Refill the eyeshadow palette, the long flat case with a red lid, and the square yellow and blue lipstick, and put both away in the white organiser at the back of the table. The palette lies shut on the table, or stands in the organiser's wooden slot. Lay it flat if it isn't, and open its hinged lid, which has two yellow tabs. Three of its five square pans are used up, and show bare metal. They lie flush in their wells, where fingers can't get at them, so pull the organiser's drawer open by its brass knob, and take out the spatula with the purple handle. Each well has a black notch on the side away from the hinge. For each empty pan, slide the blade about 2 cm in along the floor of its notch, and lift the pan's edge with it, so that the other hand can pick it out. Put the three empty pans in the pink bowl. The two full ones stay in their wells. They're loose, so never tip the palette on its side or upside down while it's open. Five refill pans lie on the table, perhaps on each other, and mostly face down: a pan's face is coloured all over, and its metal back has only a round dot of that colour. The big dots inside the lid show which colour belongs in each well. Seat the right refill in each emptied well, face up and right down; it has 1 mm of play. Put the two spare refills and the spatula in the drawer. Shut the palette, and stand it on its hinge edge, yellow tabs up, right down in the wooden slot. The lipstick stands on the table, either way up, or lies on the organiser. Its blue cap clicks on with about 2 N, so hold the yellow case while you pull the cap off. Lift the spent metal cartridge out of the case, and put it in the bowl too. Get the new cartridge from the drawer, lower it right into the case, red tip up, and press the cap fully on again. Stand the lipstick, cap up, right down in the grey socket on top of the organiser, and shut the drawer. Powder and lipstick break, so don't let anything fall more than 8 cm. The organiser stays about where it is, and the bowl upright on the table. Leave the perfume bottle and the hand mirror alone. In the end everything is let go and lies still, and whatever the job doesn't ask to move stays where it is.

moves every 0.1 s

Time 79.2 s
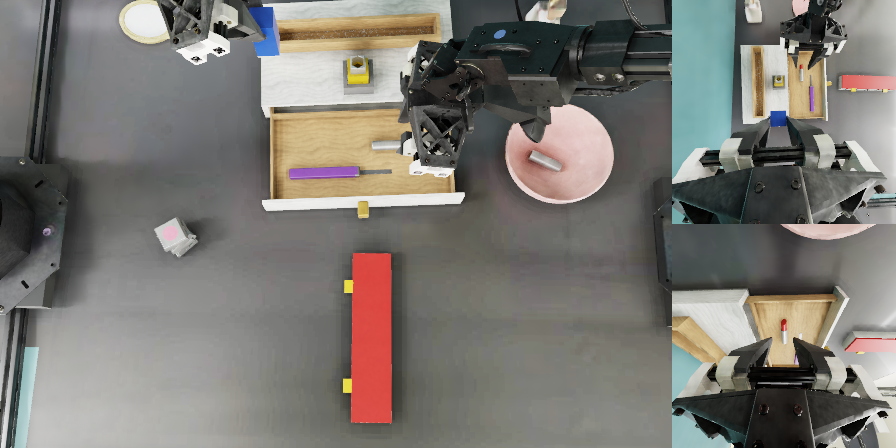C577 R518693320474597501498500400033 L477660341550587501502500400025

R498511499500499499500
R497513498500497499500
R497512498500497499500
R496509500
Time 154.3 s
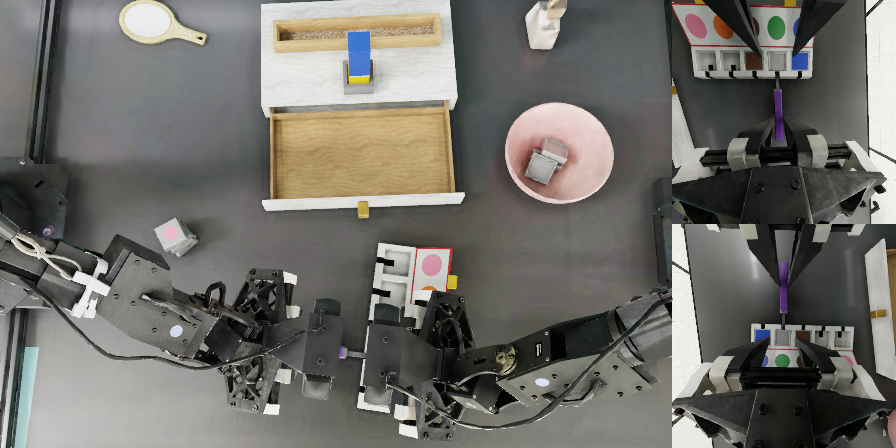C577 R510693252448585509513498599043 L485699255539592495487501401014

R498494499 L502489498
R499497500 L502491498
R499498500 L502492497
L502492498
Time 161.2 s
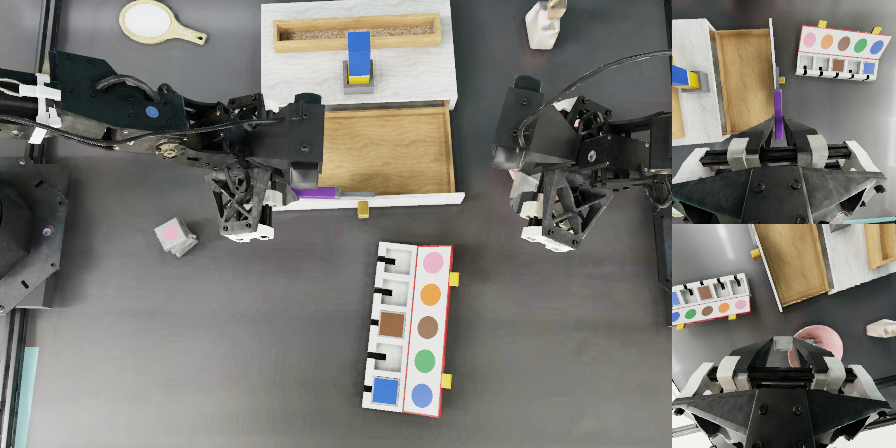C577 R549678299466593513531498595031 L484684301543590499497500400013

R522499524498508497490 L509500533500497499490
R527497531497510497490 L509501542499495499490
R519499522498508498490 L507502533499495500490
R518504520498508498490 L507506532499496500490
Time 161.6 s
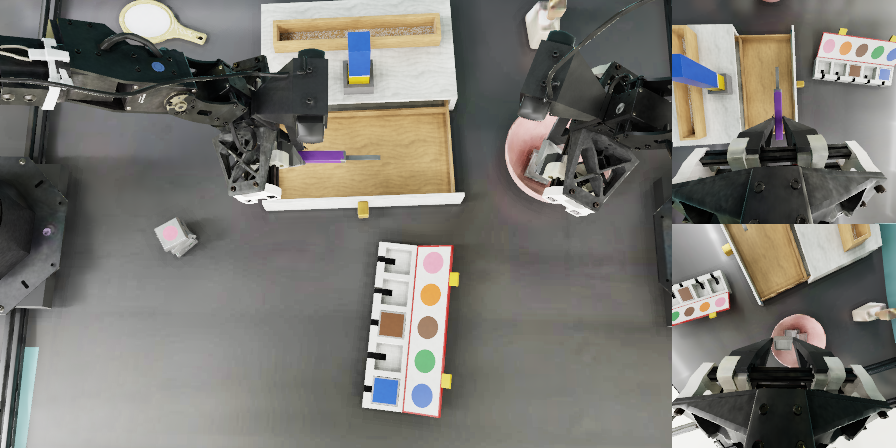C577 R557676308469594515540499591031 L486683312544590500499501400013

R519508519497507497490 L508511533
R519508520497507497490 L508511533499497499490
R513515514498506498490 L506517528499496499490
R506520507498504499490 L505522519499497499490
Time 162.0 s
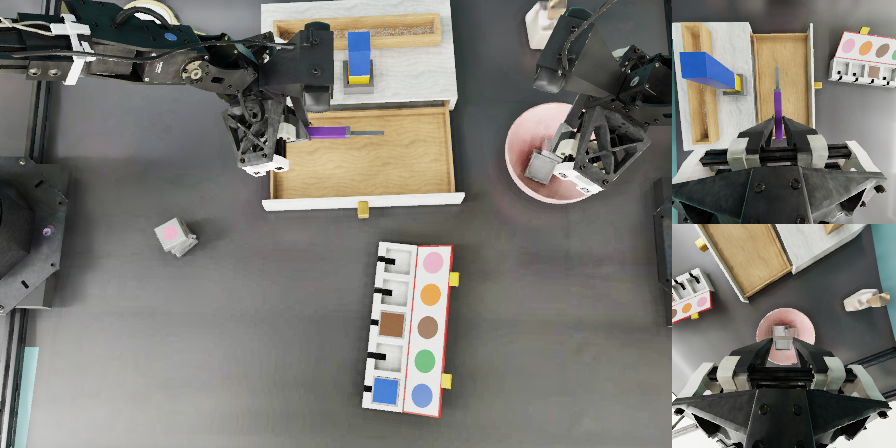C577 R562679314472595515547500588031 L488687321545589501500501400013

R504522503 L505523513
R503520503 L504520510
R502518502 L502518508
R501516501 L501516506
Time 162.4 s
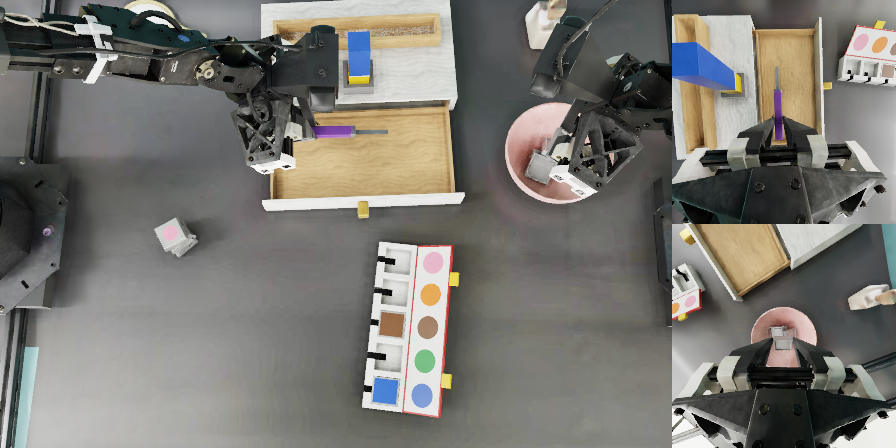C577 R563685315472595515548500588031 L489692323546589501500501400013

R501515499 L500515504
R501514499 L499514503
R501513499 L498515503
R501512499 L497515503
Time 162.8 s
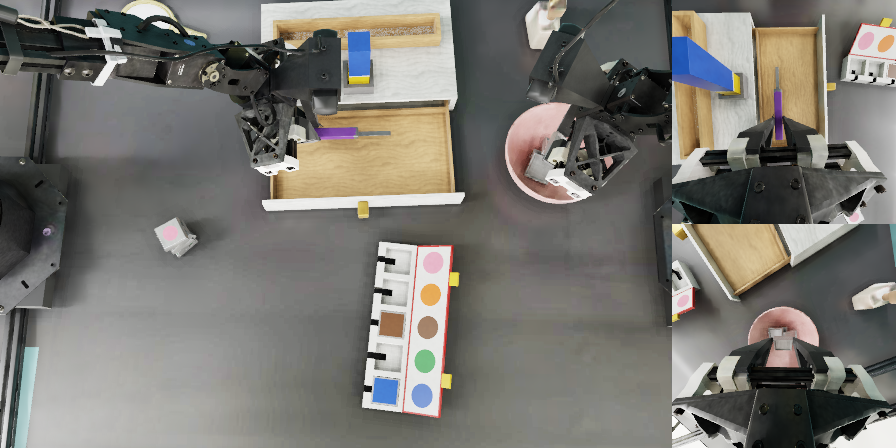C577 R563688315472595515548500588031 L490695323546589501500501400013

R502512499 L497514503
R501509499 L497511503
R501507499 L497509503
R501505499 L497508503
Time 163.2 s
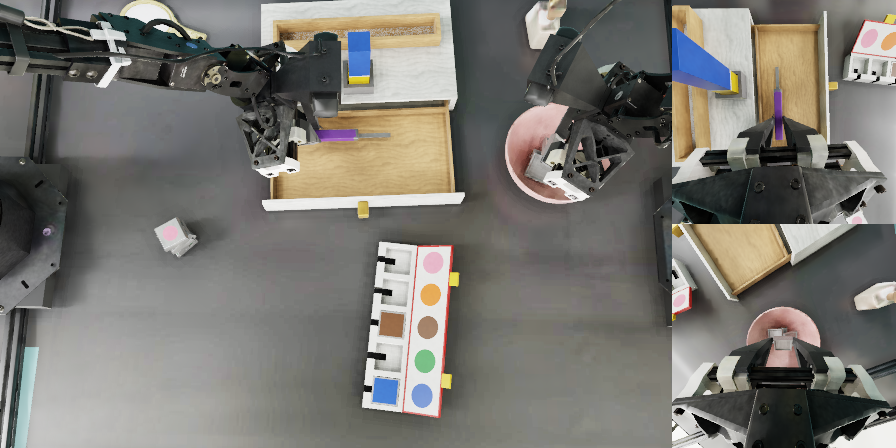C577 R563689315472595515548500588031 L490696323546589501501501400013

R502505498 L497508503
R501504499 L497507503
R501504499 L497507503
R501503499 L498505502
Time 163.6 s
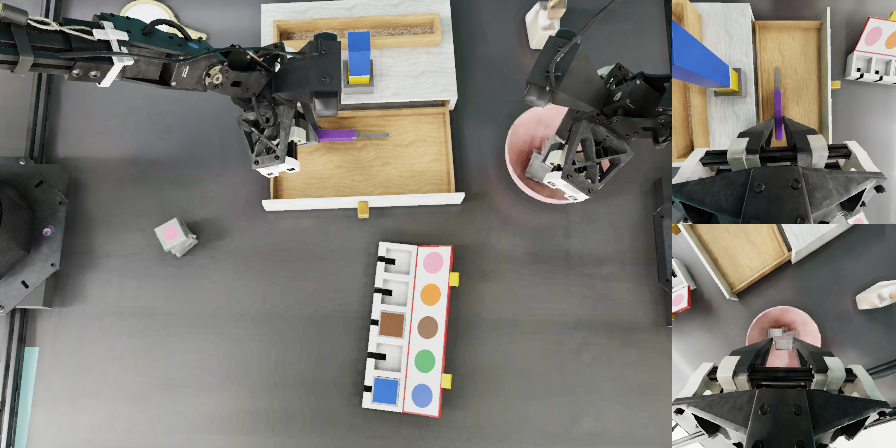C577 R563690315472595515548500588031 L489698324545589501502500400013

R501502500 L498503502
R501502499
hold
hold
hold
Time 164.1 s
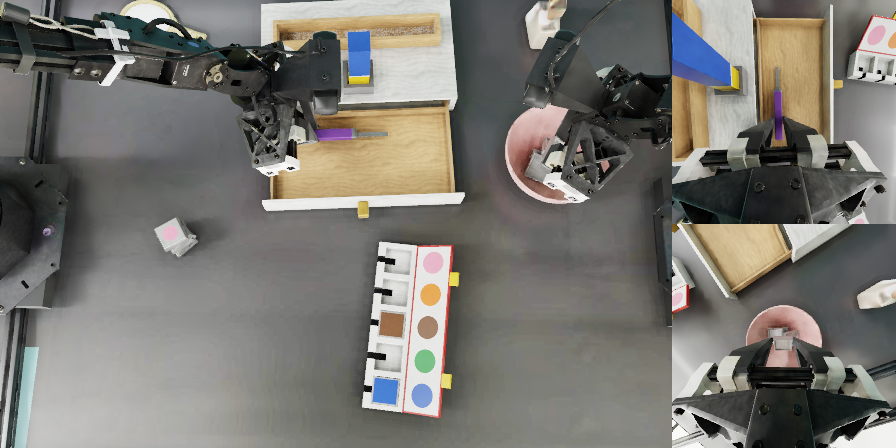C577 R563690315473595514548501588031 L489698324545589501502500400013

R500500501500501500514 L500501499500500500518
R500500500500500500514 L500500499500500500518
R500481501500500500510 L500482499500500500513
R500462500 L500464499
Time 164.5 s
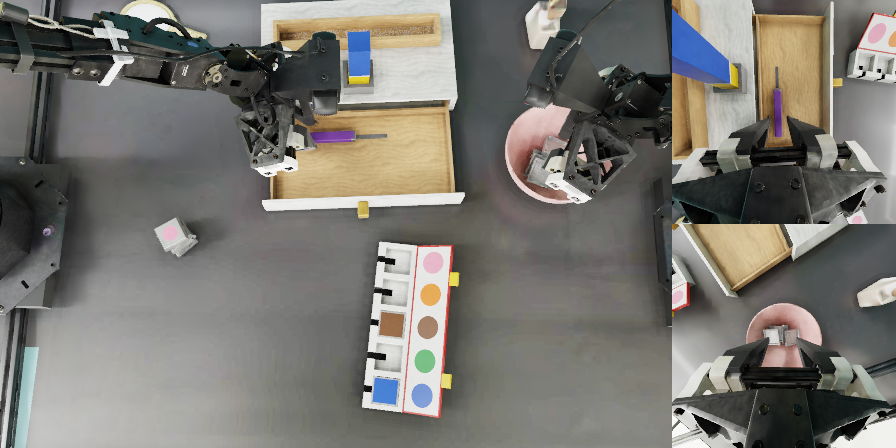C577 R564688314474596513548501588043 L488697324543590500502499400029

R497456502 L495457493499498501521
R496461503 L492458490498496502521
R496476503 L484469481497494505512
R496486503 L478477475496492507500
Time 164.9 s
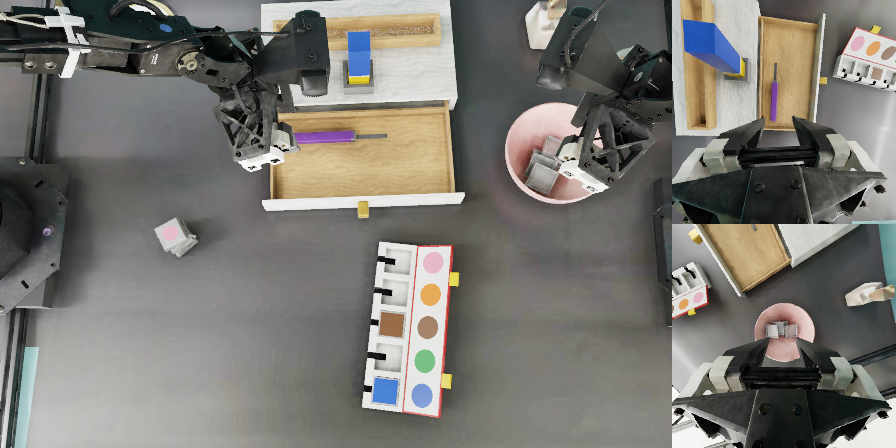C577 R564679314474596513547501588043 L482686321538593500512495401049

R495491503 L476483474496493507500
R495492503 L473487475497493508500
R495492503 L470488474497492509500
R496495502 L470488473497492509500
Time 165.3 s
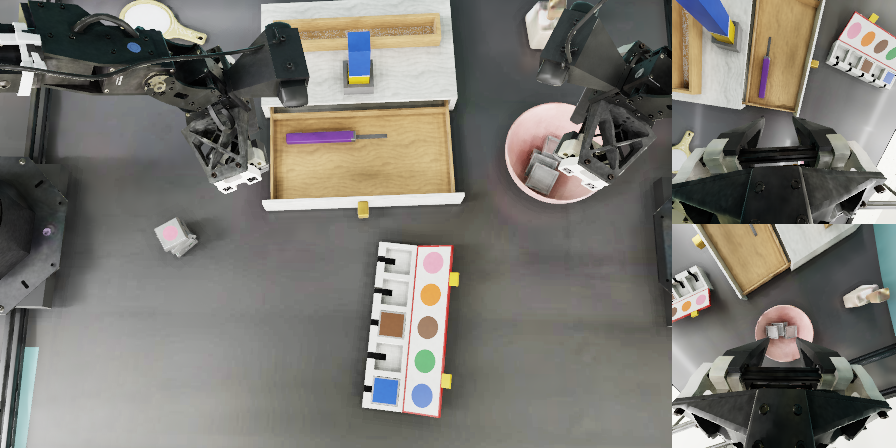C577 R563677314473595514548501588043 L472683312528596498524491403049

R498497502 L469489473497492509500
R499498501 L467490473498492510500
L467489472499492510500
L477492480500496507500
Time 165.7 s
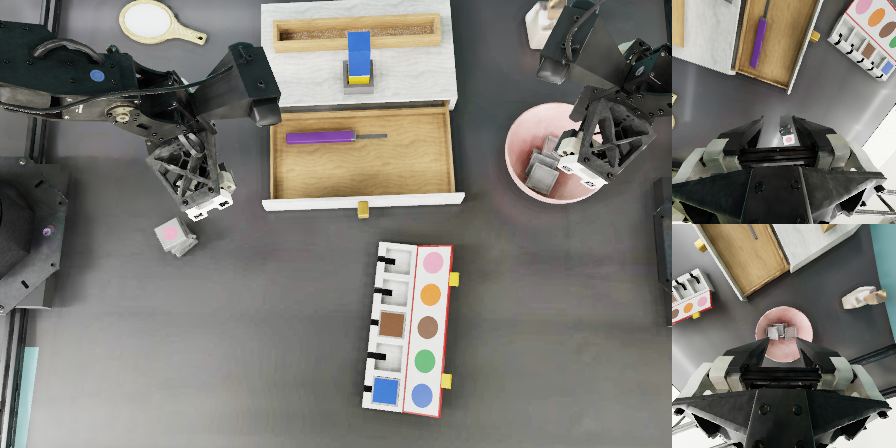C577 R563677315473595514548501588043 L461679304517599498536492407049

L477493481500497507500
L473493479500495508500
L470492476501494509500
L477493480501497507500
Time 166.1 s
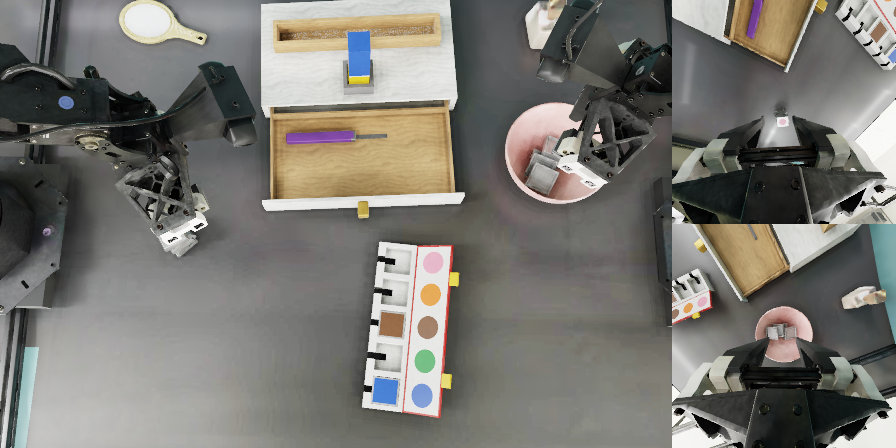C577 R563677315473595514548501588043 L452677297508600498543495410049

L481498484501499506500
L483503487501499505500
L485505489502499505500
L487504489502499504500
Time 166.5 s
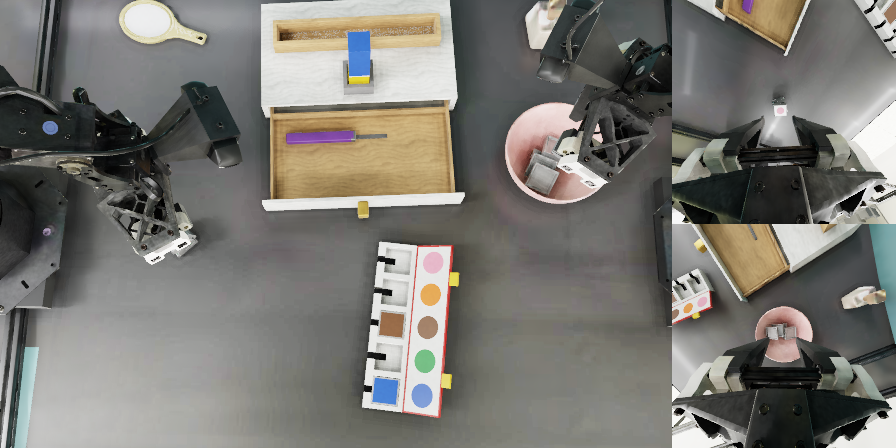C577 R563677315473595514548501588043 L447678293502600499546498411049

L492503493501500503500
L495505496
L497507498
L498509498
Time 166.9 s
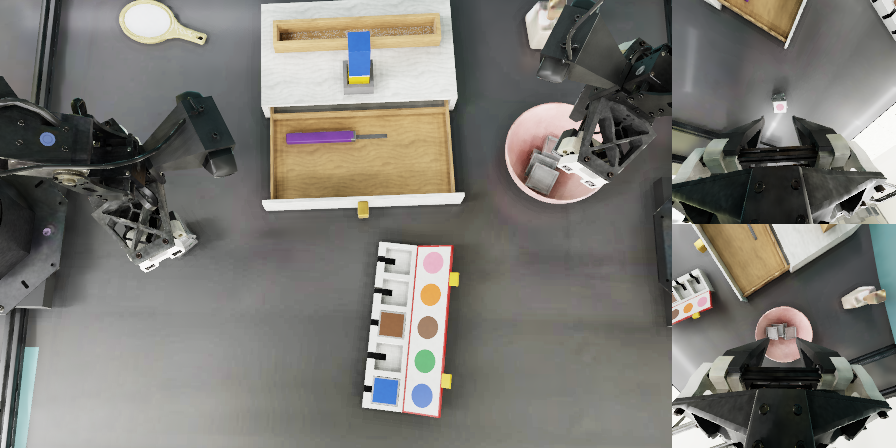C577 R563677315473595514548501588043 L445679292501600500546499411049

L499509498
L499510498
L499510498
L499507498
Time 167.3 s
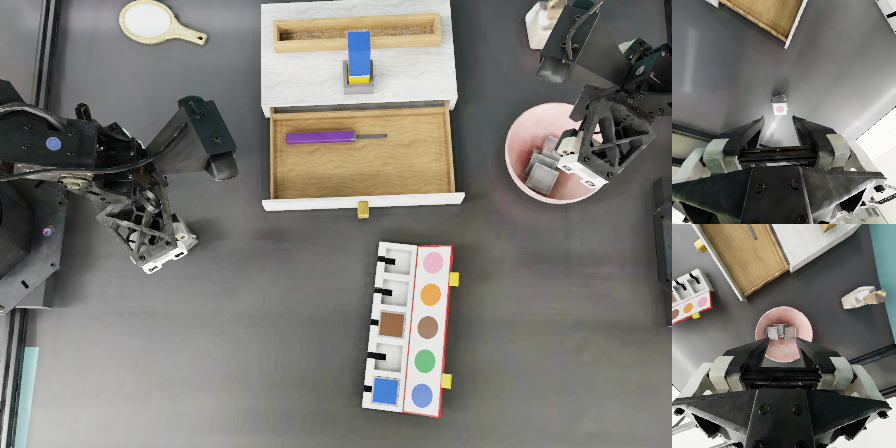C577 R563677315473595514548501588043 L445681291501600500546499411049

L498504498
L498503498
L500502498
L499502498
L500502498
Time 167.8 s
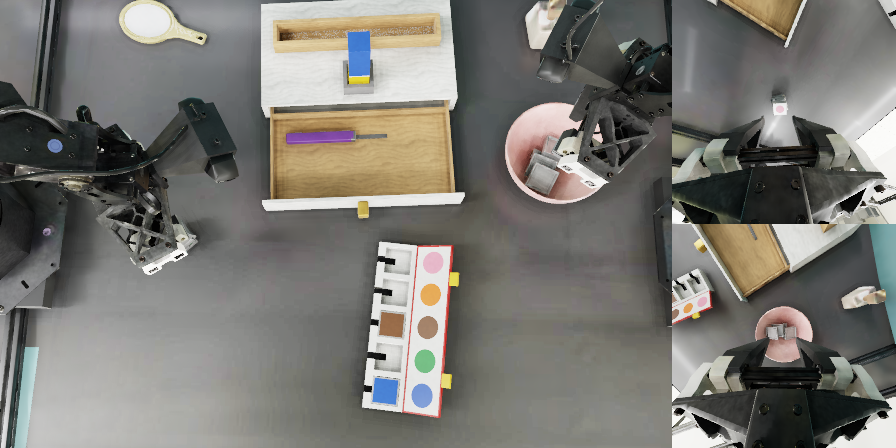C577 R563677315473595514548501588043 L445682291500600500546499411049

L500502499
hold
hold
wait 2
L500508500
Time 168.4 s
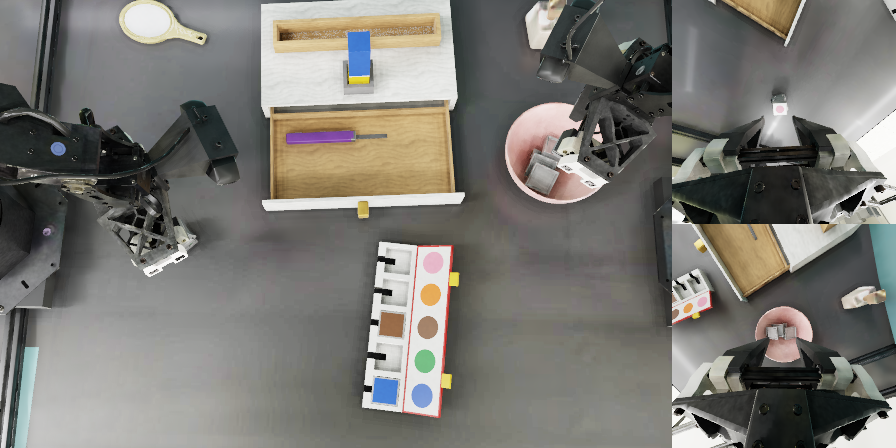C577 R563677315473595514548501588043 L445683291500600500546500411049

L500515499
L499518499
L498515499500499501500
L498513499
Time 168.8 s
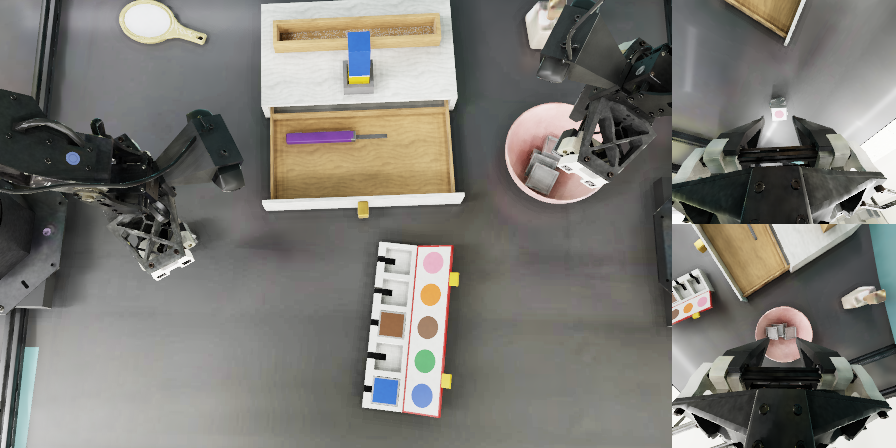C577 R563677315473595514548501588043 L445688291500600500546500411049

L498511500
L498510500
L498509500
L498509499
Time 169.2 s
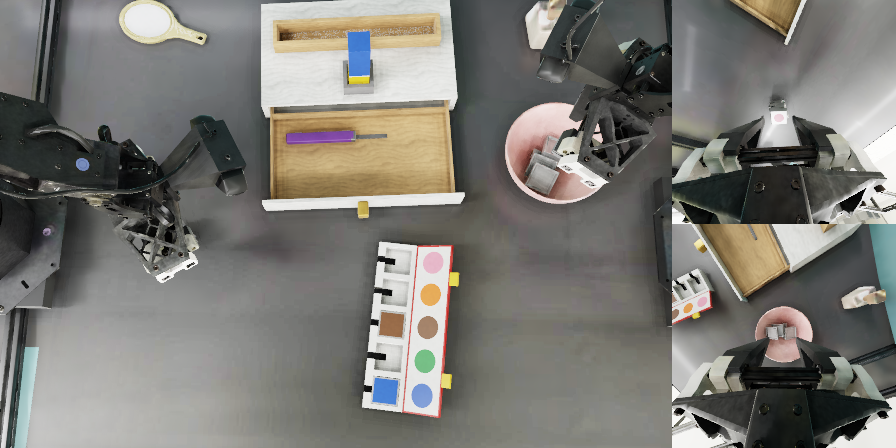C577 R563677315473595514548501588043 L445691291500600500547500412049

L498509499
L498506500
L498503500
hold
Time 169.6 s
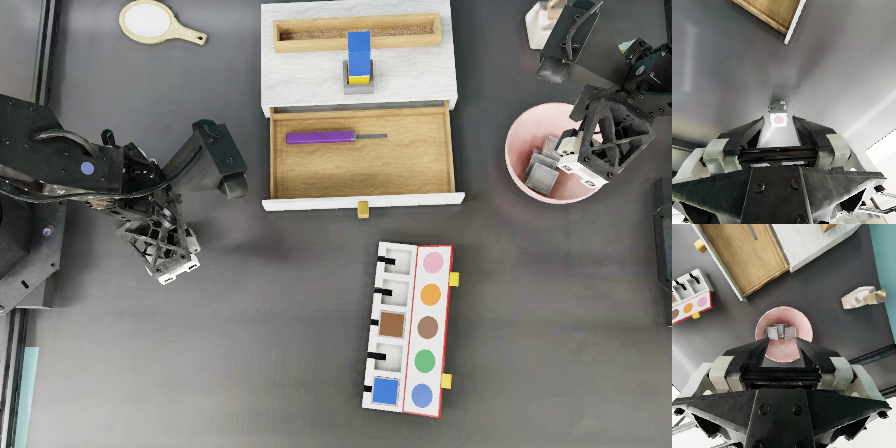C577 R563677315473595514548501588043 L445693291499600500547500411049

hold
hold
hold
L498501500
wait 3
